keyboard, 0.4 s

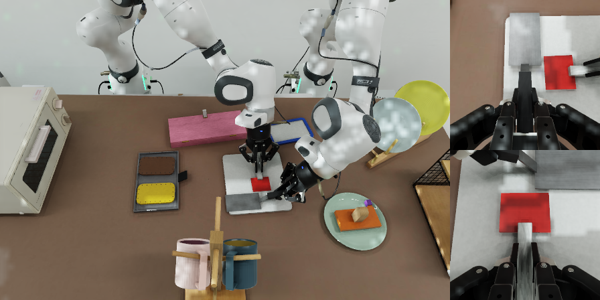R 134 867 565, 6 87 -50, -99 1 -11, 15. L 189 846 458, -49 87 -4, -9 0 100, 19. Camera 894, 2 81 59, 100 -3 0

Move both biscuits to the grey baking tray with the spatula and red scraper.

R> x15 L> r1 w1 x19
